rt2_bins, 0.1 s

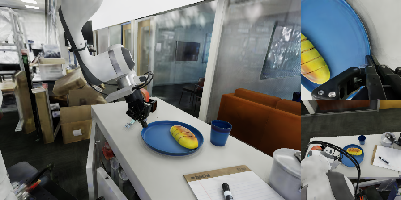R 492 -92 29, 2 -45 -89, -1 89 -45, 4. Camera -36 -402 349, 83 45 -32, 49 -87 5

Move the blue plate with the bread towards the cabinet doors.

0 128 128 128 128 128 128 248
